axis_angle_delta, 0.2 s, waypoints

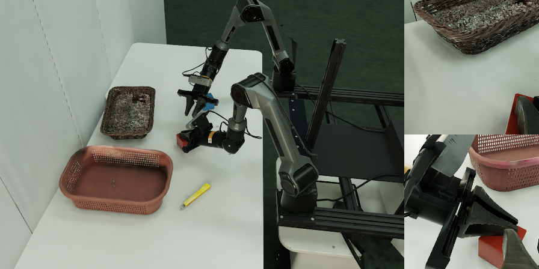R 347 -45 118, 29 87 -39, 95 -32 -1, 22. L 367 15 60, 82 -45 -36, -48 -88 -1, 6. Camera 215 966 968, 6 -73 -69, -100 -9 1

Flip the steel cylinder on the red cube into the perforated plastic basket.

right position: 0.0 0.0 0.0; rotation: -0.09 -0.93 -0.35 0.1; gripper: 2.3
left rotation: 0.88 -0.32 -0.35 0.1; gripper: 0.0
